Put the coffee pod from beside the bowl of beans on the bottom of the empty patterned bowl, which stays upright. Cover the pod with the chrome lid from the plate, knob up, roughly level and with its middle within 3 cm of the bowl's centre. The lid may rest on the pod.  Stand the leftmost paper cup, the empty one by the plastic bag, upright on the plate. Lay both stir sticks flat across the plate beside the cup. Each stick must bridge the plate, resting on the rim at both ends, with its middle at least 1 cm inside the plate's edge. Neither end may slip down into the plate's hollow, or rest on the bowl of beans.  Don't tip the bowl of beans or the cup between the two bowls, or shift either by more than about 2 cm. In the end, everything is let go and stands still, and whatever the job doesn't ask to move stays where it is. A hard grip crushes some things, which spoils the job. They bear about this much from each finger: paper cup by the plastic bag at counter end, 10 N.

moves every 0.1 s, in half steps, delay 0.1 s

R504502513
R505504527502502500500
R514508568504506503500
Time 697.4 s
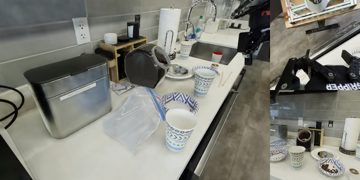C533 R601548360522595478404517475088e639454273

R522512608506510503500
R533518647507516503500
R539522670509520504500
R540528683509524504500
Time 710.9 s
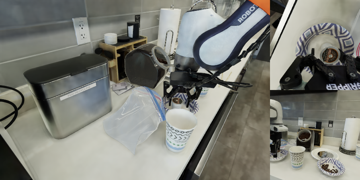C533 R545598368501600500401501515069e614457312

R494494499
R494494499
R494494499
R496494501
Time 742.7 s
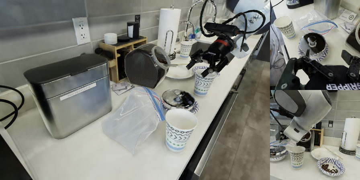C533 R557569378424555466464507593088e628454312

R484500308496486544500
R478506315497488536500
R472512317496490530500
R465518341500494520500
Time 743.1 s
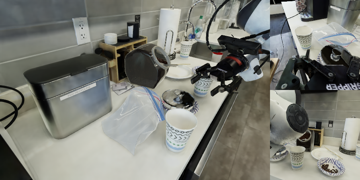C533 R554571352417538460457503590088e629453306

R461522364502496511500
R469520405503496505500
R477520437
R490512468506498499500
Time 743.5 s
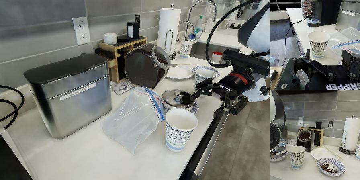C533 R548575335416533457456502590088e628452302

R497506483
R502504492
R501502494
R501502494
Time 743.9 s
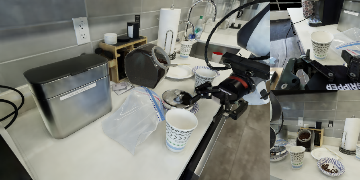C533 R548575334415532458456502590088e628452302

R502502492
R502502492
R501500494
R501500496
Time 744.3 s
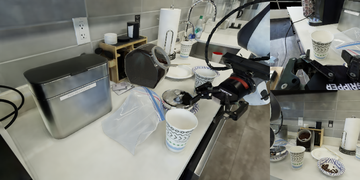C533 R548576333416534458455500589088e628452301

hold
hold
hold
hold
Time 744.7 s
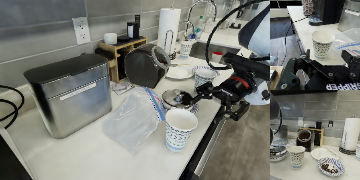C533 R548575333416534458455500589088e628452300

hold
R487510495
R474518489
R452536476
R435552467
R429556464
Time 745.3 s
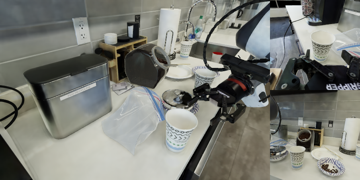C533 R543578331415535460457499590088e626452301

R427554468
R435544479
R443534491
R452526497
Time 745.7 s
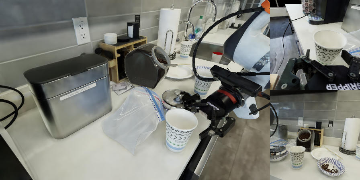C533 R535584324416535459456500590088e621454306

R457522500
R469516504
R477512506
R484510509
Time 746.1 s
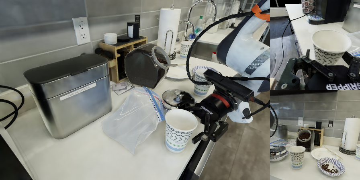C533 R531585323416535458456500590088e619455309

R486508510
R486508510
R486508510
R488508508498500502490
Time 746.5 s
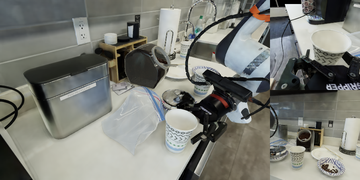C533 R530585324416535458456500590088e618455310

R493506505498500500490
R495504503500500500492
hold
hold
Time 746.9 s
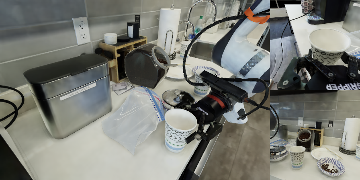C533 R529587324416534458455500590078e617456312

R502496498
R502496498
R502496498
R502496498
R502496498
R502490498
R502482498
R502468498
R505454497
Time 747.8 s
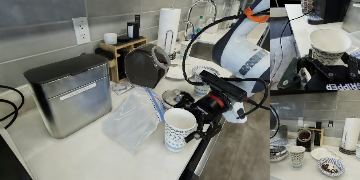C533 R528586325416534458455499589077e617455311

R505436495
R508420489
R511416486
R516418483
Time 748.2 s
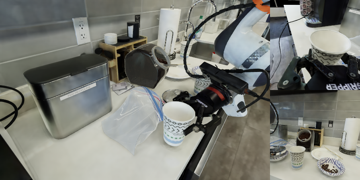C533 R527577327415534460457497590077e621453304

R520436481494496497500
R520452479494496497500
R520472479493496497500
R518484479492496498500
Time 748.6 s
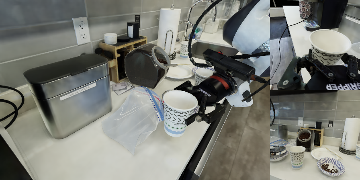C533 R527570327414535461458497591077e626452295

R518492481492494498500
R516494481492494498500
R514492482492494498500
R513492484492494498500
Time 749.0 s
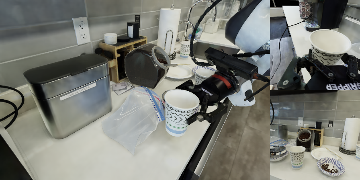C533 R528570326415535461457497590077e627452293

R512492488494496499500
R509492496
R508494502
R505496505
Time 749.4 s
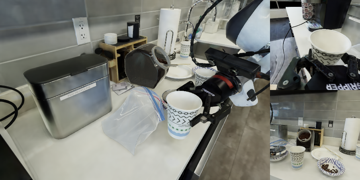C533 R529569324416535458455500589077e627452292

R503498505
hold
hold
hold
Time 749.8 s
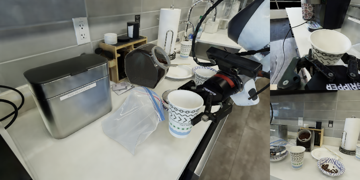C533 R529569324416534458456500590077e628452291

hold
R500494508
R503488517
R512468543
R516450564
R528432601
R536422623
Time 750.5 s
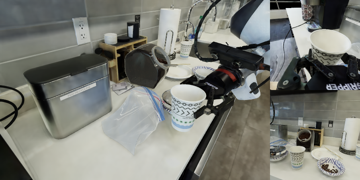C533 R533564331416534458455500589077e630452291

R544424641
R548430652
R550444656
R549456660
